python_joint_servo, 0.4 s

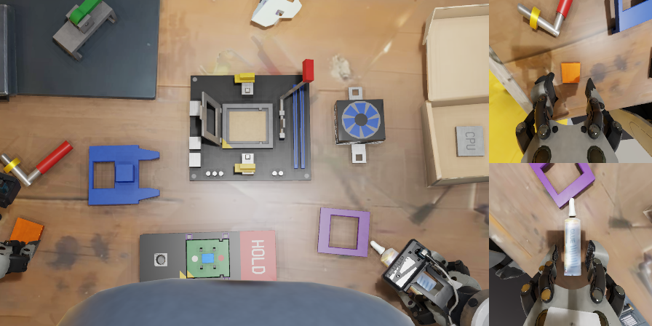R joints 22 -38 -95 -121 -15 22 -18, 203 -263 16, 31 40 -86, 80 -60 1, 55. L joints -15 -3 65 -126 11 28 -18, 220 339 51, 30 -7 -95, -25 -97 0, 55. Camera 197 -6 1036, 16 1 -99, 6 -100 0
right.servo_j([0.381, -0.669, -1.661, -2.111, -0.267, 0.387, -0.313])
right.gripper.move(0.055)
left.servo_j([-0.259, -0.053, 1.134, -2.205, 0.191, 0.488, -0.317])
left.gripper.move(0.055)

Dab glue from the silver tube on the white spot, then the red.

right.servo_j([0.383, -0.669, -1.661, -2.107, -0.265, 0.377, -0.311])
right.gripper.move(0.000)
left.gripper.move(0.056)
